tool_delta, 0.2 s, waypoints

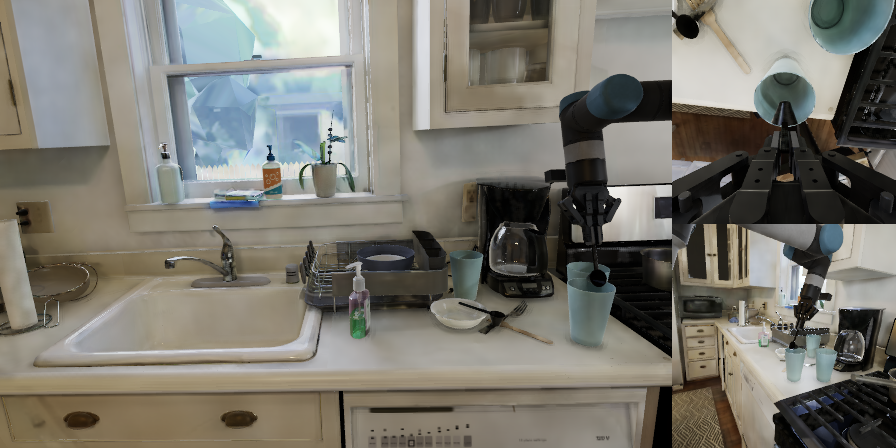R 529 229 843, 0 95 -32, 100 3 7, 7. Camera 464, -1 21 98, 100 4 0

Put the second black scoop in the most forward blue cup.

R519502557498521489493
